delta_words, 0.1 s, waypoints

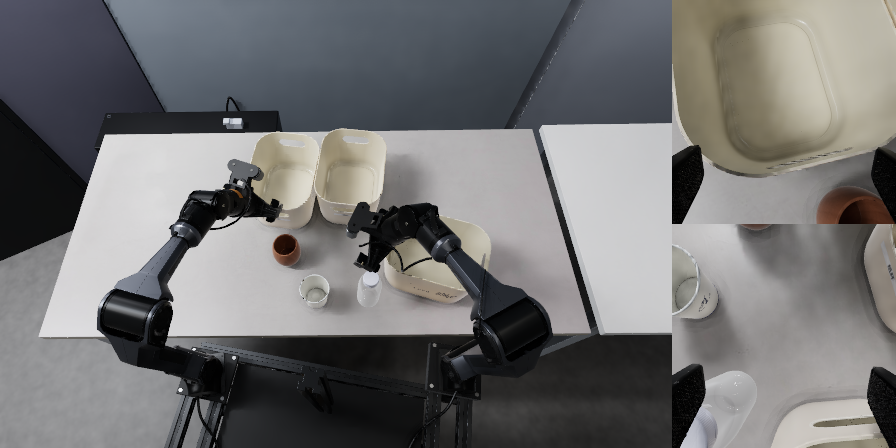R 60 875 398, -40 90 15, 41 2 91, 98. L -204 873 519, 26 81 53, 92 -4 -38, 99. Camera 1045, -1 89 46, 100 2 0

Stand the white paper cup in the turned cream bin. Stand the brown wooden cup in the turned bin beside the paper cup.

R left 36 down 4 near 15 tipaway 2 ccw 1 open 1 L right 9 down 5 near 26 tipaway 2 cw 1
